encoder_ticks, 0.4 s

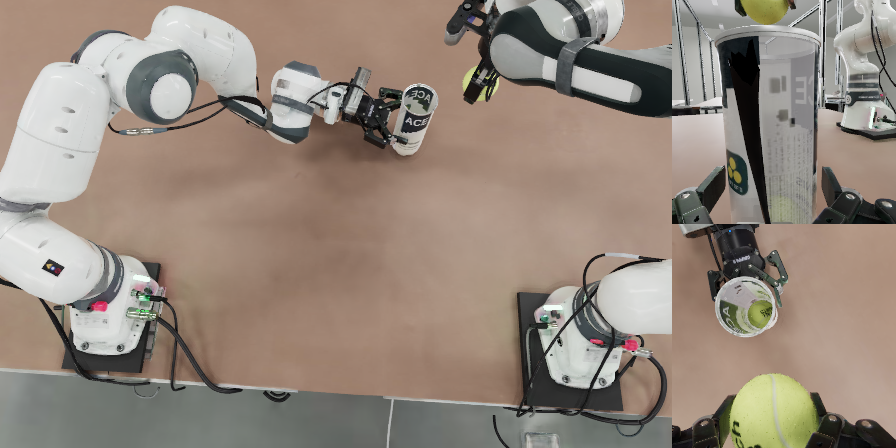R joints 13 -10 21 -128 3 120 -28, 409 -236 287, 3 0 -100, 88 -48 3, 67. L joints -26 60 -20 -87 -99 116 153, 421 -137 97, -25 -97 -1, -97 25 0, 85. Camera -160 24 1071, 31 1 -95, 7 -100 1
2193,1930,2292,588,2087,3415,1732,67,1754,2732,1816,1054,924,3369,3792,85

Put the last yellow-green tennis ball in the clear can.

2212,1975,2311,654,2083,3382,1695,27,1754,2732,1816,1054,924,3369,3792,85
